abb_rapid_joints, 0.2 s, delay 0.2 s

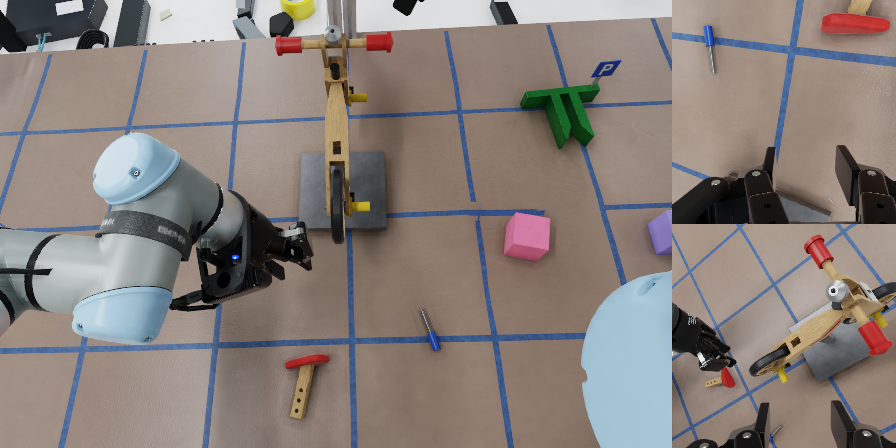R joints 95 -62 38 -58 -68 -55, 606 -88 452, -18 37 -91, 81 -47 -34, 44. L joints -98 -89 -123 -56 68 -197, 398 80 157, -5 -38 -93, -16 92 -36, 44. Camera 179 -17 801, 41 4 -91, -2 -100 -6
T_ROB_R: MoveAbsJ [94.8,-61.9,38.2,-58.0,-67.5,-54.7], vmax, fine, tool0;
T_ROB_R: g_MoveTo 44.2;
T_ROB_L: MoveAbsJ [-97.8,-88.6,-123.2,-56.4,67.9,-197.2], vmax, fine, tool0;
T_ROB_L: g_MoveTo 44.2;

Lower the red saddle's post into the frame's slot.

T_ROB_L: MoveAbsJ [-103.4,-84.8,-137.7,-54.3,73.8,-177.7], vmax, fine, tool0;
T_ROB_L: g_MoveTo 43.6;
